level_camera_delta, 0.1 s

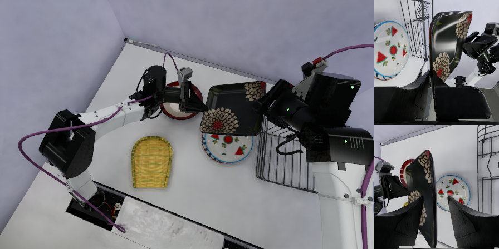R 220 473 228, -10 67 73, 86 43 -28, 49. L 55 557 267, 99 14 -5, 14 -99 0, 7. Camera 748, -1 94 34, 100 1 0

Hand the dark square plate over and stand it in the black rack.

R496490492501499499499 L499496500501500499493
